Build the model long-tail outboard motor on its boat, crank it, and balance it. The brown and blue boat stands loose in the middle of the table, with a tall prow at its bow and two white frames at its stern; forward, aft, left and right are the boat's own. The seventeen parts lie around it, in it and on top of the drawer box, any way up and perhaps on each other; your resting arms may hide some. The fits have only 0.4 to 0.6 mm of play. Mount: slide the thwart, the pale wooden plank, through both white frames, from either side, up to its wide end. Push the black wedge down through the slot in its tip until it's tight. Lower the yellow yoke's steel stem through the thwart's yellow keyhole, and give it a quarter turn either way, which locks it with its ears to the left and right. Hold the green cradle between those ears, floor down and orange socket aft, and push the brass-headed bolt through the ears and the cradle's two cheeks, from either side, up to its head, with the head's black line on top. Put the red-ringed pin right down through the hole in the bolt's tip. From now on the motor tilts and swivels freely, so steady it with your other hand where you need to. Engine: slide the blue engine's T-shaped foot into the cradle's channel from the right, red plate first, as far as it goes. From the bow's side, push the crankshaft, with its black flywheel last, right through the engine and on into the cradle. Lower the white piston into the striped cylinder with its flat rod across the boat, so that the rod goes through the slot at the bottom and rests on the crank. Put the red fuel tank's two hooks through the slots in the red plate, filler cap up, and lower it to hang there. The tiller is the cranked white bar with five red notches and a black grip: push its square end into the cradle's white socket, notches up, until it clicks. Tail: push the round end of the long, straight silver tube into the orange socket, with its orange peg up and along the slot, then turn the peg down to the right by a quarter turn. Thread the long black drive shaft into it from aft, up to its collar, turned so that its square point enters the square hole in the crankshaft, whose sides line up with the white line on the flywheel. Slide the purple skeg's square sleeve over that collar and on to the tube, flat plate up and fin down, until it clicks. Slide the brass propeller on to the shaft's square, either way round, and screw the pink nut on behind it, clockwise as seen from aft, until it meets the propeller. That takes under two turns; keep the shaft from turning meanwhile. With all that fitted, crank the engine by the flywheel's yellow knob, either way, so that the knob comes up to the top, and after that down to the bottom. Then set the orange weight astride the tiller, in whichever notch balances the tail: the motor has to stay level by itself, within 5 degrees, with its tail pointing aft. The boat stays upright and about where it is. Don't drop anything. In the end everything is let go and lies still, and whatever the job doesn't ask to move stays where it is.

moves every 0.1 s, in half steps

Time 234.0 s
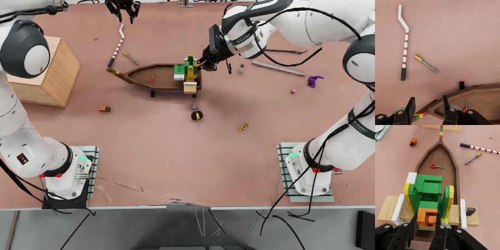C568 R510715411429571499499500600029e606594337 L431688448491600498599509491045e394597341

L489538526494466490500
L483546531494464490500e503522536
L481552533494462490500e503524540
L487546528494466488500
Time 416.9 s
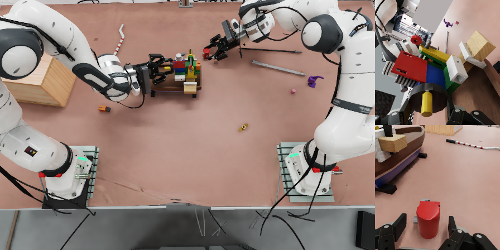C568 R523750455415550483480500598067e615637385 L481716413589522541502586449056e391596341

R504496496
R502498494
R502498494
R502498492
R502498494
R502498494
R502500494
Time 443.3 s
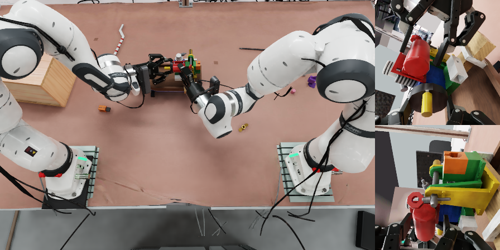C568 R490706403453505588504600497052e586602333 L481716413589522541502586449056e391596341

R494486494
R494486494
R494486494
R494486494
R494488494
R496488494
R498490496
R502490498
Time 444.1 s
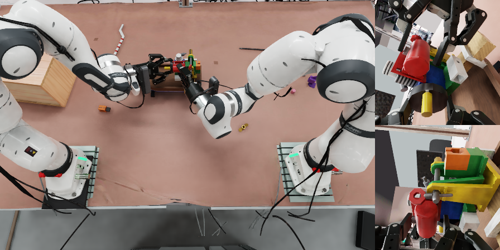C568 R489706402452504588504600497052e586602333 L481716413589522541502586449056e391596341

R502492500
R504494500
R504494500
R504496498
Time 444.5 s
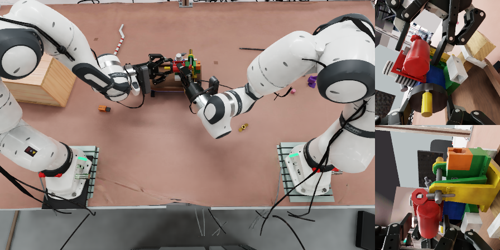C568 R488705402452504588503600498052e586602333 L481716413589522541502586449056e391596341

R504498498
R504500498
R504500498
R504502498
R504500498
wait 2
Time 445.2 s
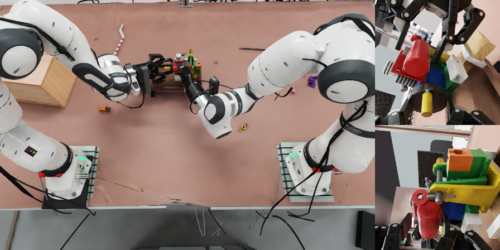C568 R489705402452504588504600498052e587602333 L481716413589522541502586449056e391596341

hold
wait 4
R504502490
R511500480
R519496461
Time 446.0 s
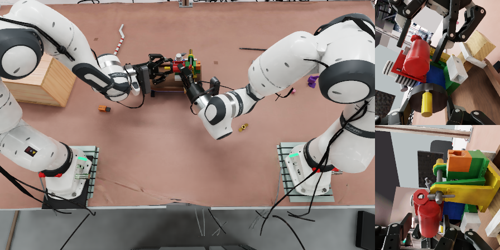C568 R490705401453504588504600498052e587601332 L481716413589522541502586449056e391596341

R528490445
R532478443496506506506
R534466447492512510506
R525462463485522517506
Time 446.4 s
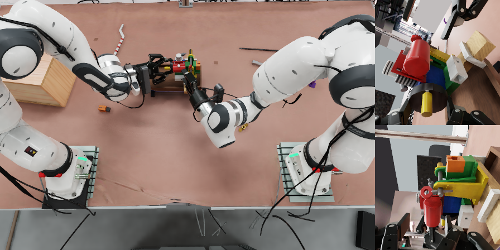C568 R495703393457506590502600495058e589599328 L481716413589522541502586449056e391596341

R519462479481530523500
R510468490479534527500
R502474498477536531500
R496480504477538533500
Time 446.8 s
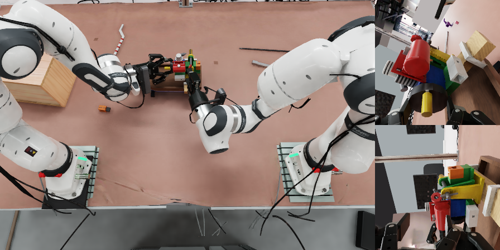C568 R499698390473511596490598486058e592596324 L481716413589522541502586449056e391596341

R494482506477540533500
R494484506477540533500
R492486504477540533500
R492488504477540533500
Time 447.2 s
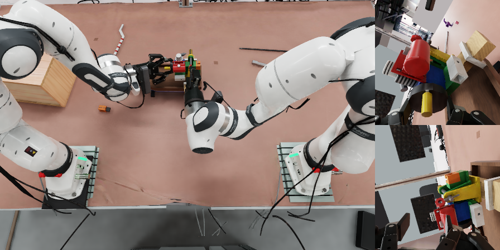C568 R501695389492520598473594478058e592596323 L481716413589522541502586449056e391596341

R492488506479540533500
R492488508479542535500
R492490510479542535500
R492494510479542535500
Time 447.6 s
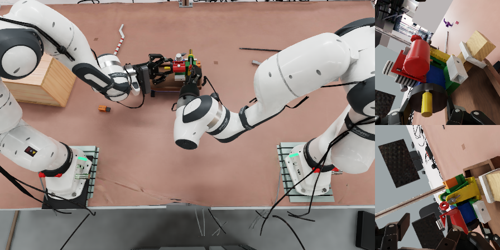C568 R503691389508531595455586476058e592596323 L481716413589522541502586449056e391596341

R492496512479542533500
R492496514479544533500
R491498516479544533500
R491500520479544533500
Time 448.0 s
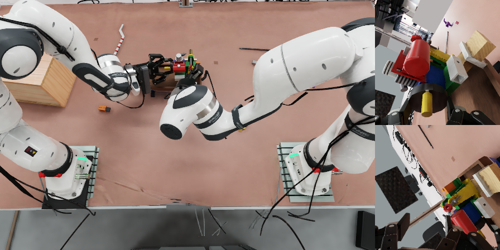C568 R505689388522544587438575478058e592596324 L481716413589522541502586449056e391596341

R491502520479546533500
R491504522479546533500
R491506522479546533500
R491506522481546533500
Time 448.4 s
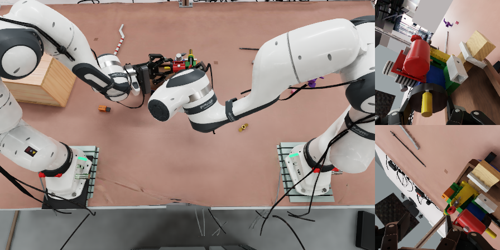C568 R507687388531557576424563484058e593596325 L481716413589522541502586449056e391596341

R491508522481546533500
R491508524481548533500
R493506524481548533500
R493506526481548533500
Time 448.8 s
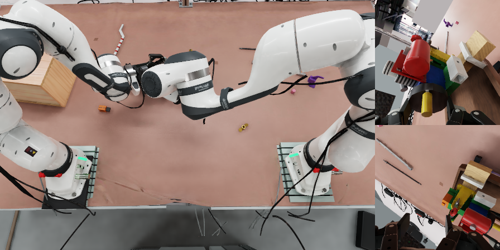C568 R508686388536570561413549496058e594596327 L481716413589522541502586449056e391596341

R493506528481548533500
R495506530483548533500
R495504530483548533500
R495504532483548533500
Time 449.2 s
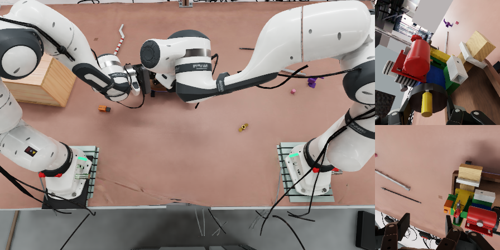C568 R509686389538581545408537511058e595596330 L482716413589522541502586449056e391596341

R493504534485548535500
R495502538485548535500
R497502538487548536500
R501502540487548536500
